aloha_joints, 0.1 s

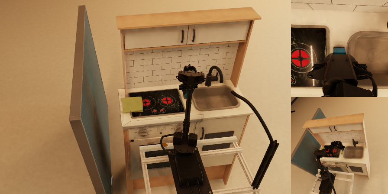R joints -16 21 9 6 50 -23, 360 -92 105, 14 -1 -99, 6 -100 2, 30. Camera -755 241 1094, 74 -7 -67, -10 -99 0
[-0.271, 0.359, 0.159, 0.105, 0.881, -0.397, 0.53]

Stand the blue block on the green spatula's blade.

[-0.273, 0.371, 0.158, 0.111, 0.882, -0.401, 0.00]
